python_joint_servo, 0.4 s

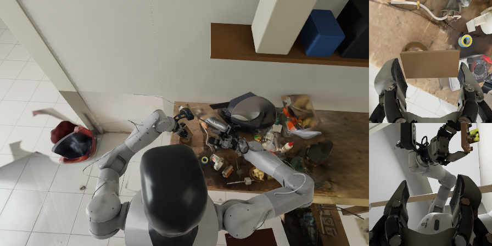R joints 21 -19 -57 -97 109 -22 56, 431 -193 253, 36 93 9, -28 20 -94, 66. L joints 35 -78 -40 -81 26 -11 -74, 487 -62 183, 16 -58 -80, -87 -47 16, 81. Camera -96 -34 1243, 52 -1 -85, 0 -100 1
right.servo_j([0.372, -0.336, -0.998, -1.695, 1.910, -0.392, 0.978])
right.gripper.move(0.066)
left.servo_j([0.610, -1.361, -0.690, -1.411, 0.454, -0.185, -1.293])
left.gripper.move(0.081)

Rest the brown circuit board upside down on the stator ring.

right.servo_j([0.475, -0.235, -0.963, -1.677, 1.681, -0.298, 0.940])
left.servo_j([0.449, -1.485, -0.498, -1.113, 0.499, -0.246, -1.313])
left.gripper.move(0.040)
